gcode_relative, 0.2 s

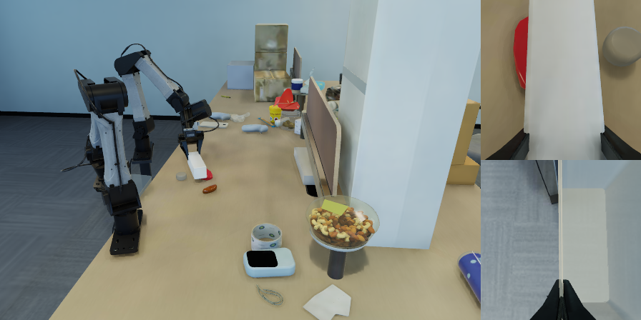R -69 -23 -16, 8 48 -87, 97 -25 -5, 2. L 211 114 51, 7 -63 -77, -99 -11 -1, 42. Camera 160 -1172 577, 17 90 -39, 98 -18 0

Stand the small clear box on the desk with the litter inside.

T1 G91 G1 X-0.5 Y0.5 Z0.6 A0.3 B0.0 C0.1 S0.0
T2 G91 G1 X1.1 Y-1.0 Z0.9 A-0.1 B-0.3 C-0.1 S35.5
